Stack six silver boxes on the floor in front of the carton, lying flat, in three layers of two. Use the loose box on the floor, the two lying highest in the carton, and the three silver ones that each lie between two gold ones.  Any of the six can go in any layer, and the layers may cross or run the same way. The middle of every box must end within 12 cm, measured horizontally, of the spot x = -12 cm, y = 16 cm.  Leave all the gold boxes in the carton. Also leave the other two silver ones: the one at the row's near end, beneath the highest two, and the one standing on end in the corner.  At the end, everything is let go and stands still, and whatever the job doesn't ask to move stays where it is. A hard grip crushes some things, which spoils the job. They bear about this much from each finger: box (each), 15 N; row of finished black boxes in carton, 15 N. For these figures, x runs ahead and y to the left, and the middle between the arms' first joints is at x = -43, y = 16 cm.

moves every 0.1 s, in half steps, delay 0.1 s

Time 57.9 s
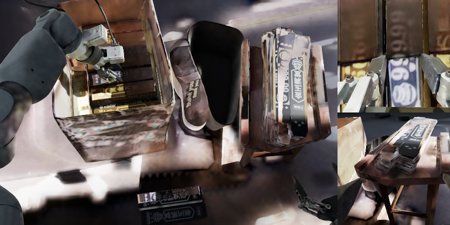C566 R583708306470527592595501531102e587657155 L464749388542590508514503401041e421643301

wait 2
L498470500
L498438500
L502402506
L508388502
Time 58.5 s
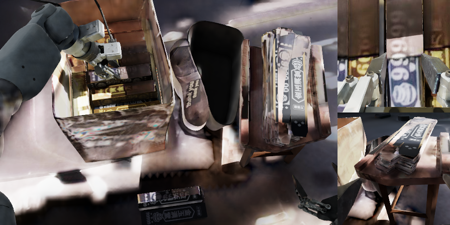C566 R583708306470527592595501531102e587657155 L462740388541591508515502401041e416637299

L510376497
L511370491
L518372469e440450468
L525378451e434458460
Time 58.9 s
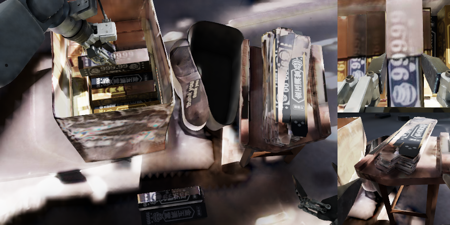C566 R583708306470527592595501531102e587657155 L462715385540591508515502401041e405625295

L537398422
L541414406502506498500
L545442386500506498500
L547458378
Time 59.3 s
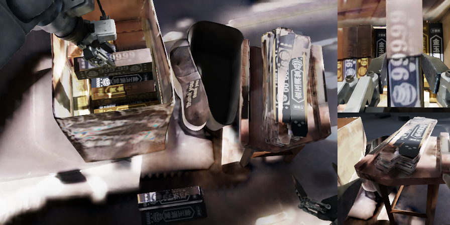C566 R583708306470527592595501531102e587657155 L467699368541591509515502401041e391619285

L545474370
L545478372
L547482373
L547484373
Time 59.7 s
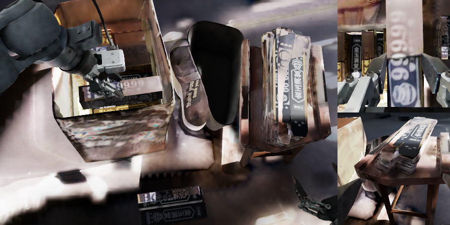C566 R583708306470527592595501531102e587657155 L474695344541591508515502401041e382615273

L547504374
L541524378
L545554386e502464494
L546572400e509496513
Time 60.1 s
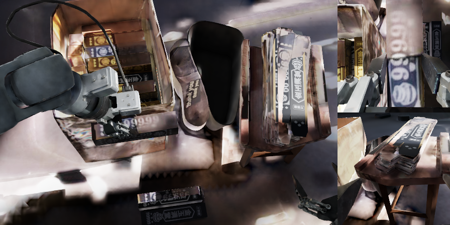C566 R583708306470527592595501531102e587657155 L484699322542590509515503401041e379609269

L549594419
L550606433
L549614445
L549616449
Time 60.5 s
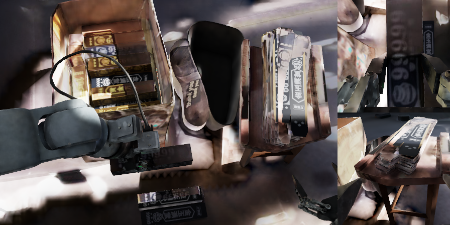C566 R583708306470527592595501531102e587657155 L493719310542590509514504401041e384614276

L543618454e551552559
L538620460e555552557
L526626469
L517628477
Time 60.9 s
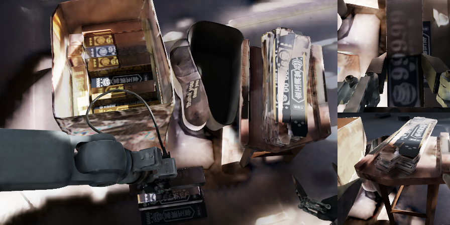C566 R583708306470527592595501531102e587657155 L502743302542590508513503401041e393626286

L507622486
L500612494
L498594500
L496578502
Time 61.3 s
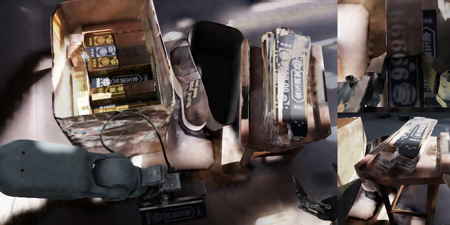C566 R583708306470527592595501531102e587657155 L503765300542590508513502401041e400639289

L498556502
L498542500
L502520502
L502508502
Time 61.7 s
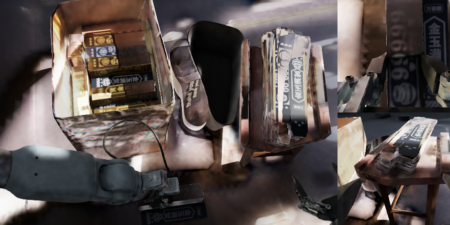C566 R583708306470527592595501531102e587657155 L503773300542591508513502401041e403644290

hold
hold
hold
L502500500500500500514
L502500500500500500513
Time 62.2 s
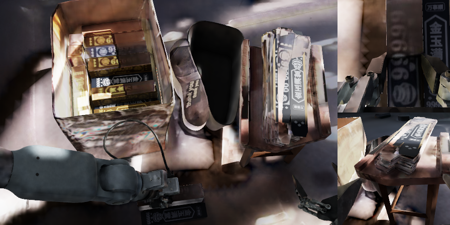C566 R583708306470527592595501531102e587657155 L503773301542591508513502401044e403645290

L502500500500500500509
hold
hold
hold
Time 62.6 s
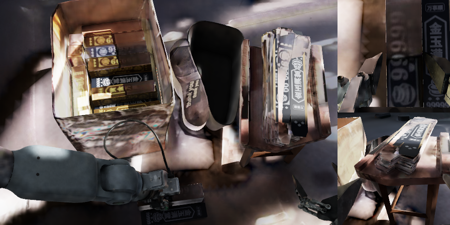C566 R583708306470527592595501531102e587657155 L503773301542591508513502401053e402643290

hold
L500468500
L500436500
L502398506
L500380504
L493372510
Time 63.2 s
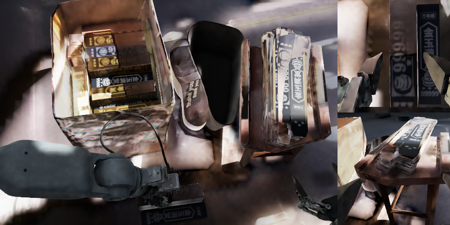C566 R583708306470527592595501531102e587657155 L502757301541591508514502401053e397634288

L487370515504502498500
L472372526
L466374530e458402462
L460378540506500498500e462402456
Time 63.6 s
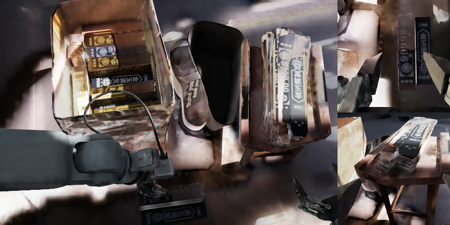C566 R583708306470527592595501531102e587657155 L497732305542591508513502401053e389618282

L455382544508500500500
L451388547
L453392557506500500500
L451406585512498503500
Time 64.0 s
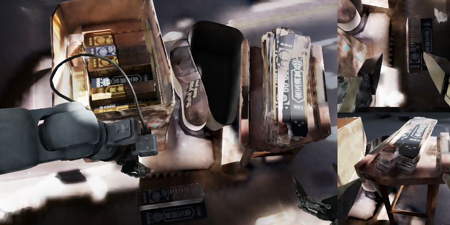C566 R583708306470527592595501531102e587657155 L487710314541591510513505401053e383603273

L452420599512498505500e503438480
L453442616512498505500e518444501
L455462626512498505500
L457484630512498507500
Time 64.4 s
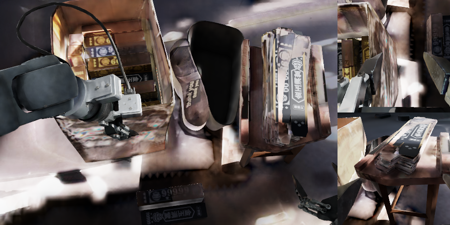C566 R583708306470527592595501531102e587657155 L479698335539591517513513402053e385594271

L460494632514498507500
L463502628512496507500
L463506626510496507500
L463516628512498507500
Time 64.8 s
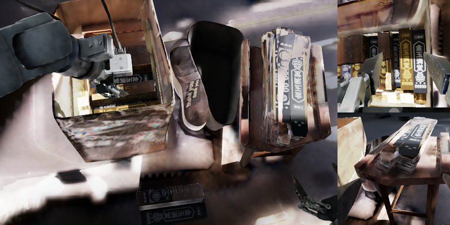C566 R583708306470527592595501531102e587657155 L473697360535590524512521403053e392593279

L463524628514498507500
L463538622514496507500e535546548
L463546618514496509500e535558548
L470560610514496507500
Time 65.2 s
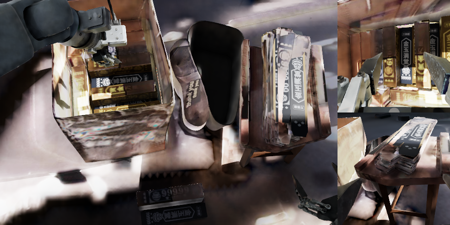C566 R583708306470527592595501531102e587657155 L466704385530589534512532406053e400600289

L472568609516496507500
L468582598514496509500
L469588594514496509500
L471594584514496507500e548592533
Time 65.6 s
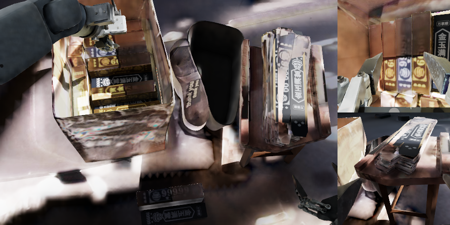C566 R583708306470527592595501531102e587657155 L462718406525586544511543410053e410613298

L469596578514496507500e551600525
L476586565512494505500
L481572555512496507500
L482552543510498505500
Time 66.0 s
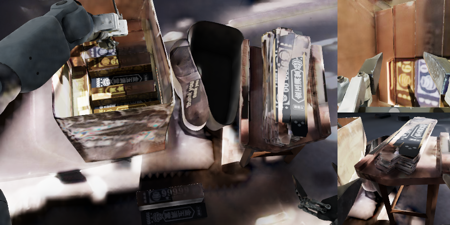C566 R583708306470527592595501531102e587657155 L459735420521582553511551415053e421629303

L482540531506496504500
L483520517
L494504506
L496498502
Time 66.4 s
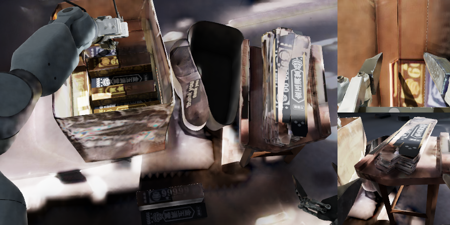C566 R583708306470527592595501531102e587657155 L457741424519582555512554416053e427636304

L496498502
L496498502
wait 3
L500506500496502500495
L500514500492502498495
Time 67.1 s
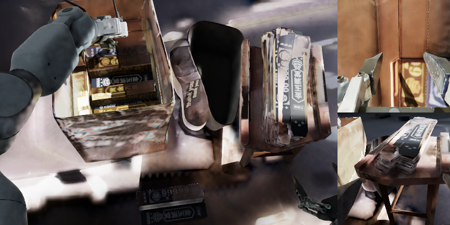C566 R583708306470527592595501531102e587657155 L457741424519582554511553416052e428637304

L498518502494498498495
L496518502
L500512494
L503508488
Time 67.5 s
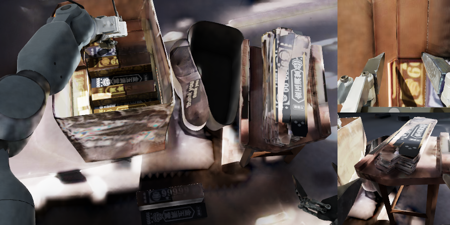C566 R583708306470527592595501531102e587657155 L457743425519583553512551415047e430639305

L505508480
L505508476
L505498480
L505490486
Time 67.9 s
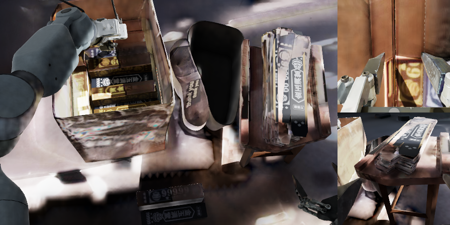C566 R583708306470527592595501531102e587657155 L457743422519583552512551415047e427637304

L505490478490502499500
L506494466480502499500
L506500464474500497500e510506503
L506502468476498497500e522516503
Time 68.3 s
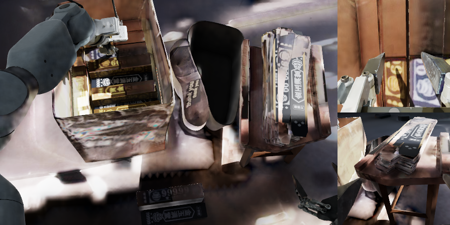C566 R583708306470527592595501531102e587657155 L458742415520589540510539409047e427635305

L505508480484496495500
L503512490492498498500
L502514496
L502516496
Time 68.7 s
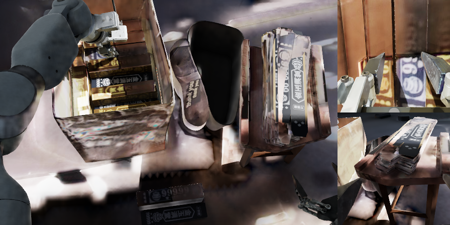C566 R583708306470527592595501531102e587657155 L458743412521592534512532406047e429637305

L504512492
L505508490
L505506482
L507506478
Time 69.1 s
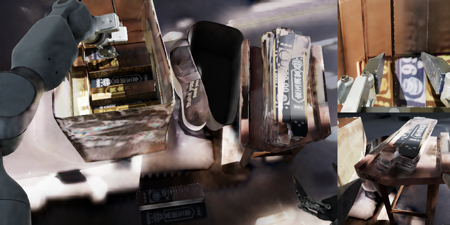C566 R583708306470527592595501531102e587657155 L458744412521591535513533406047e428637305

L507498482
L505490486
L502492494
L500496500
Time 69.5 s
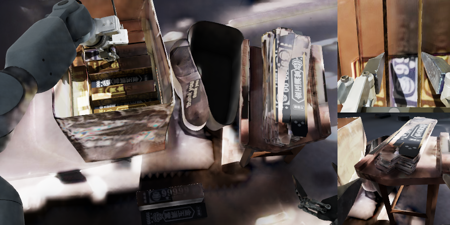C566 R583708306470527592595501531102e587657155 L459743409522591534513532406047e425635304

hold
Le492506496
Le492506496
hold
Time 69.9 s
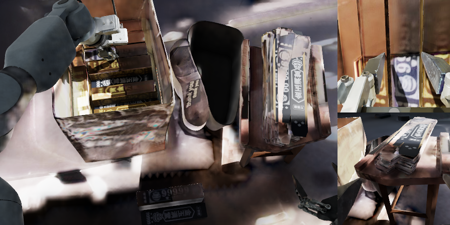C566 R583708306470527592595501531102e587657155 L459742410522591534513532406047e425635304

hold
hold
hold
hold
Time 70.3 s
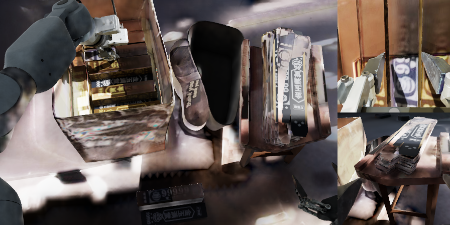C566 R583708306470527592595501531102e587657155 L459743409522591534513532406047e424635304

hold
hold
L500502502
L500506502
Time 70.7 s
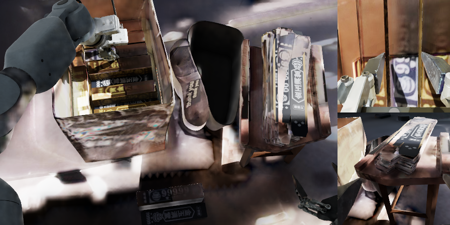C566 R583708306470527592595501531102e587657155 L459743409522592534513532406047e425636304

L502508502
L504506502
L504504502
L502504502
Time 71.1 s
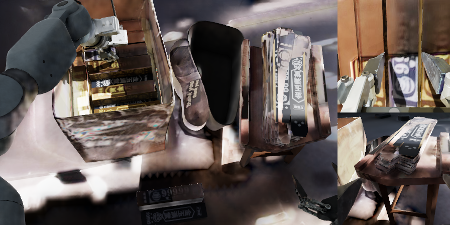C566 R583708306470527592595501531102e587657155 L458744409521592534513532406047e425637304

L504506502
L504506504
L504508504
L502508506
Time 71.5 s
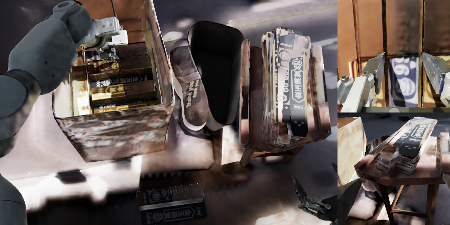C566 R583708306470527592595501531102e587657155 L459746410522592534513532406047e427638304

L502510506
L502510506
L502508504
L502506502
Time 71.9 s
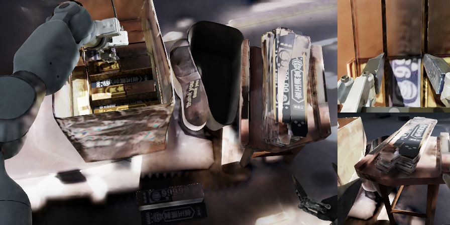C566 R583708306470527592595501531102e587657155 L458748411522592534513532406047e429640304

L502504502e498510498
L504506504e502510498
L506506506
L504504506e512508501
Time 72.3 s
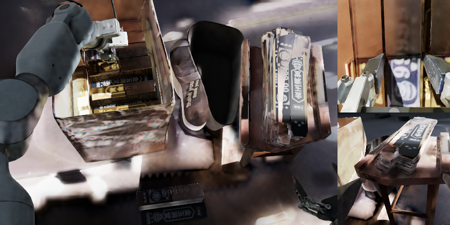C566 R583708306470527592595501531102e587657155 L458749411522592534513532406047e431642304

L502502504
hold
L504500502
hold
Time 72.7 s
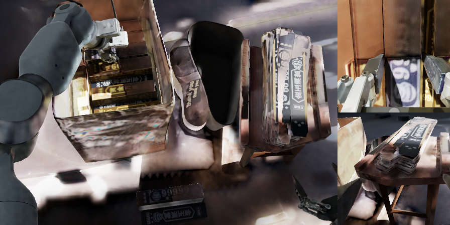C566 R583708306470527592595501531102e587657155 L458749412522592534513532406047e432643304

hold
hold
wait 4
L500500500502500500495
L500500500502500500495
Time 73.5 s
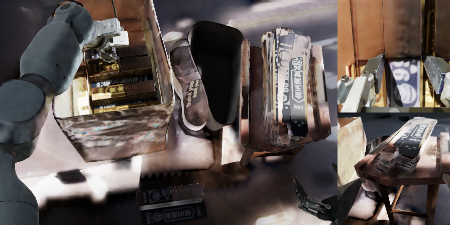C566 R583708306470527592595501531102e587657155 L459749412522591534513532406046e432643304

L498498498500500500494
L498498500500500500495
L498498502500500500495
L498498502500500500507
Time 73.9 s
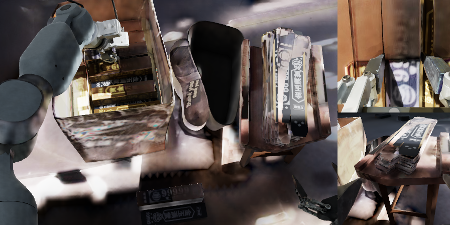C566 R583708306470527592595501531102e587657155 L459749412522591534513532406045e432643304

hold
hold
hold
L502468500
L502434498
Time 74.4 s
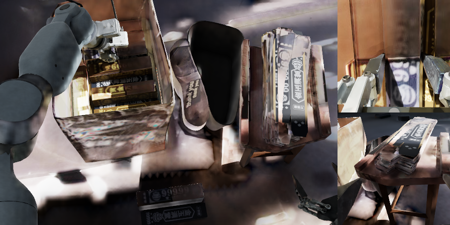C566 R583708306470527592595501531102e587657155 L459748411522592534513532406045e429640304

L498396500
L502382496
L511374483
L514370471e427432474
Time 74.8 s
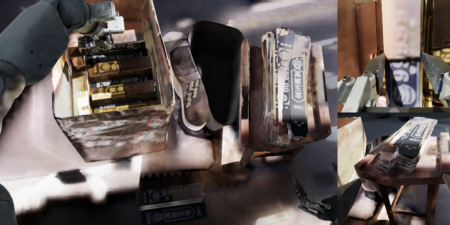C566 R583708306470527592595501531102e587657155 L457726410521592534513532406045e417627302

L521378443e416442459
L532388424
L542416396
L545438382
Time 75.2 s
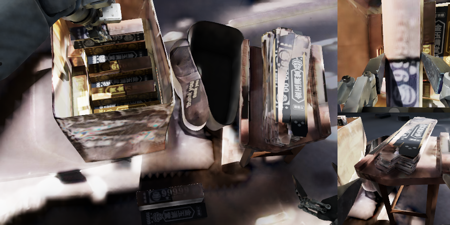C566 R583708306470527592595501531102e587657155 L460703397521591535514533407045e402616293

L546464368
L546474364
L546482360
L546484362
